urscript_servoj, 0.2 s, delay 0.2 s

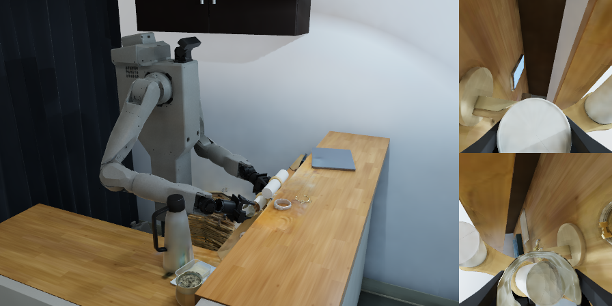R joints 7 -43 1 91 -123 -42 -6, 576 -364 139, 69 65 -32, -20 -25 -95, 59. L joints 6 10 -35 -90 107 6 -6, 592 -111 116, 76 -64 -13, 16 -1 99, 49. Torso joints -65. Base. Head 0 40. Camera 1034 -1834 960, -33 88 -34, 94 35 0
servoj([0.1282, -0.7582, 0.0105, 1.5812, -2.1429, -0.7396, -0.1008]) # right
rq_move(87) # right
servoj([0.0978, 0.1778, -0.6056, -1.5634, 1.8593, 0.1022, -0.1110]) # left
rq_move(115) # left
set_torso([-0.065])
set_base([0.000, 0.000, 0.0000])
set_head([0.0000, 0.6967])

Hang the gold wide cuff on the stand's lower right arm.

servoj([0.1188, -0.7745, 0.0429, 1.5563, -2.1588, -0.7313, -0.0553]) # right
rq_move(107) # right
rq_move(127) # left
set_base([0.000, 0.000, 0.0004])
